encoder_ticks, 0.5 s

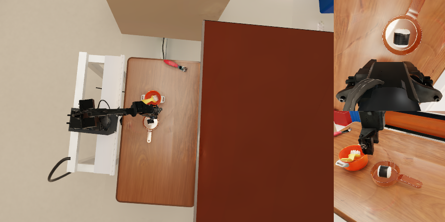R joints 11 1 31 1 59 79, 257 54 92, 1 0 -100, -94 -34 -1, 43. Camera 328 -37 1300, 0 8 -100, 100 6 0
2174,2064,2405,2062,2718,2948,43

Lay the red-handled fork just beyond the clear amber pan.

2334,2164,2256,2066,2770,2976,43
